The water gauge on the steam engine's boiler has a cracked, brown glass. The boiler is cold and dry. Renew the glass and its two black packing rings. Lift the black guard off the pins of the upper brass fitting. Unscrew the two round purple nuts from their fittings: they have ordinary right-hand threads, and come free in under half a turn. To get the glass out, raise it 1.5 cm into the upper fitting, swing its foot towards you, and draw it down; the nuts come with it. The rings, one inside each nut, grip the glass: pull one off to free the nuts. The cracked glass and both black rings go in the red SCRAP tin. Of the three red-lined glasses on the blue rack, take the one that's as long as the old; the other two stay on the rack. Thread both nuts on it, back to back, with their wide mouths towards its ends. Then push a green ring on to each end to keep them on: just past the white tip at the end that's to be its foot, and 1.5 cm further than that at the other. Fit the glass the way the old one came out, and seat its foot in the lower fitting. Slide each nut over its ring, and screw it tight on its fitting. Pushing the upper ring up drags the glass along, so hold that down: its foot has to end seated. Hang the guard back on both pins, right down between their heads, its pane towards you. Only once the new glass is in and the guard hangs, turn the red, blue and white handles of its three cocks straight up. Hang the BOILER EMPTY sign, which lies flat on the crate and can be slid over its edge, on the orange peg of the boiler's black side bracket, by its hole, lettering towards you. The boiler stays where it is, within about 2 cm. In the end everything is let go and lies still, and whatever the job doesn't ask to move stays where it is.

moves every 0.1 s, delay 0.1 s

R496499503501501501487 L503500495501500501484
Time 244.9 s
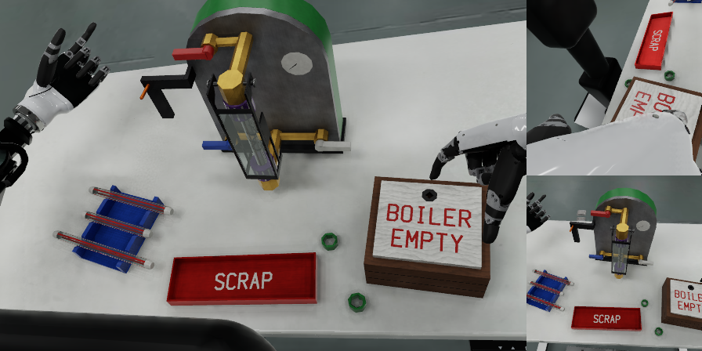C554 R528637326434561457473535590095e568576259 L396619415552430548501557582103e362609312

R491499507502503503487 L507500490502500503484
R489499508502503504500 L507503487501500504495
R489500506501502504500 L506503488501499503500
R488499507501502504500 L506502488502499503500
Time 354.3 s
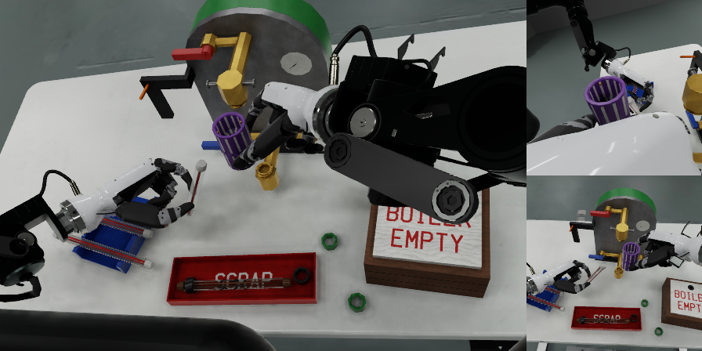C554 R468613339408540498507521597037e553550279 L442650346598516487514493599014e352588313

L516502490496498489491
L516501491497499491491
L518498494497498488491e502532488
L520500491497499488491e502536485
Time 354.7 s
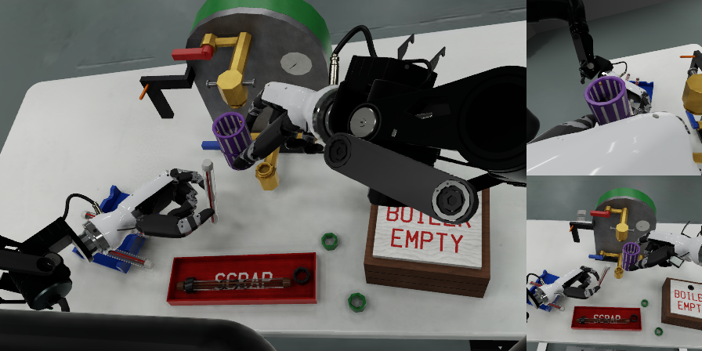C554 R468613339408540498507521597037e553550279 L450649343599498489511495599013e353599311

L509504494497499494491
L509502494498499495491
L510498497499499493491
L510499496498499493491e502521487
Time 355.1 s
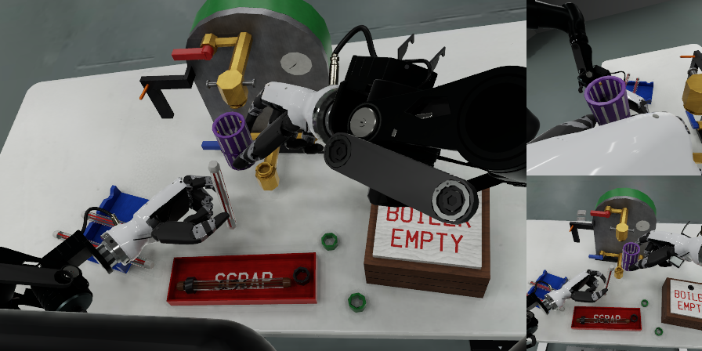C554 R468613339408540498507521597037e553550279 L454649341599488492508498600013e354608307

L508500497498499495491e500521484
L506502497498499496491
L507501497498500496491
L508499497499500495491
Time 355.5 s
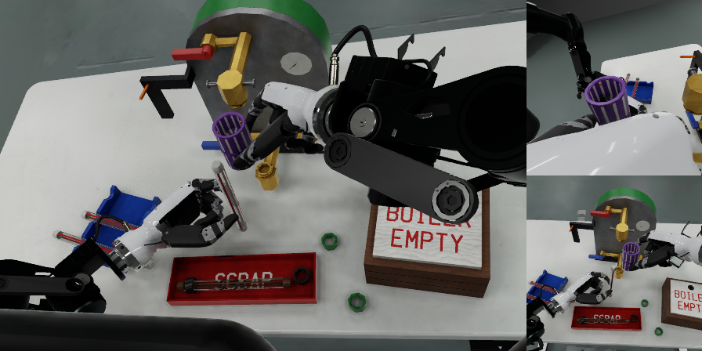C554 R468613339408540498507521597037e553550279 L457649340598482493507499600013e355615303

L507499498499499496491e502517486
L504500498e500513487
L500502498
hold
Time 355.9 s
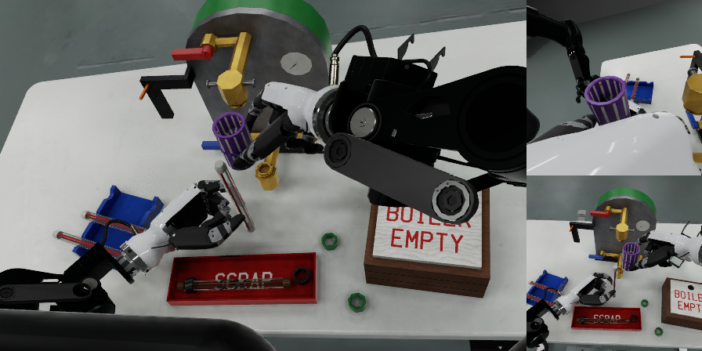C554 R468613339408540498507521597037e553550279 L458649339597478494506500600013e356618300

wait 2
L503499499
L506499499
L506499499
L507499499e502511490
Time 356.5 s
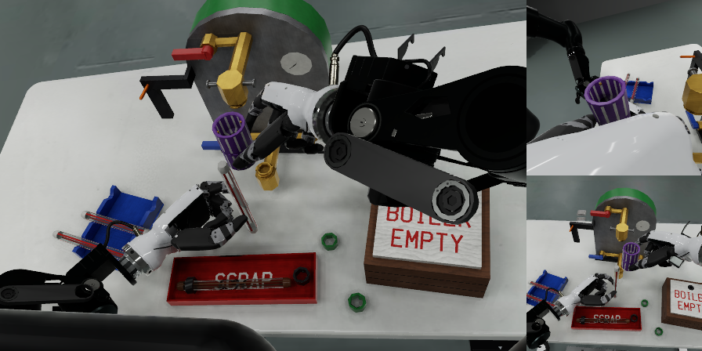C554 R468613339408540498507521597037e553550279 L460649339597478494506500600013e357619299

L507499499e502512488
L505501498
L506500498
L507499499
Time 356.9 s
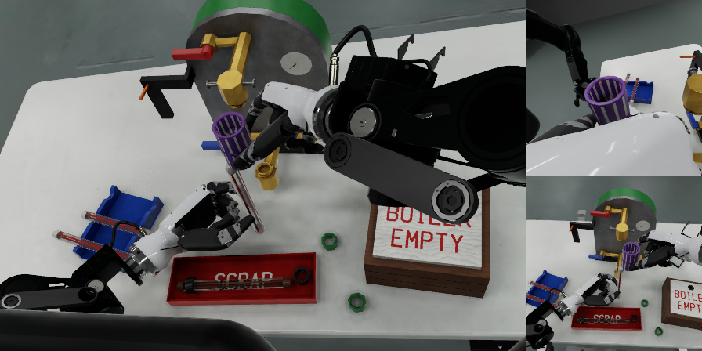C554 R468613339408540498507521597037e553550279 L462649338597478494506500600013e358622297

L506499499e503508493
L506498499e503508492
L506499499
L506498498
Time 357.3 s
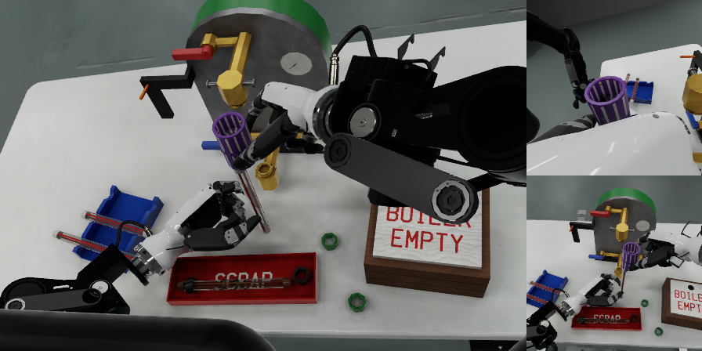C554 R468613339408540498507521597037e553550279 L465649338598479494506500600013e359624296

L505495499499500499491
L505494499
L504494500e501504495
L502493501e500503495
